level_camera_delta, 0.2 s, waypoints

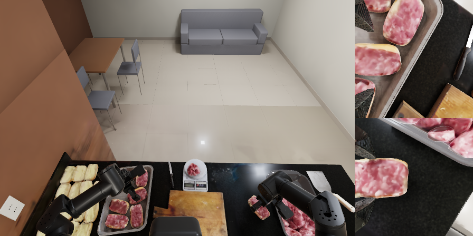R 459 1136 386, 1 100 1, -88 1 -48, 66. L -254 1109 472, 23 96 13, 49 0 -87, 95. Camera 1188, -1 71 70, 100 1 0

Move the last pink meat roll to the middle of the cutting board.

R401470577506484491498 L499500500500500500500
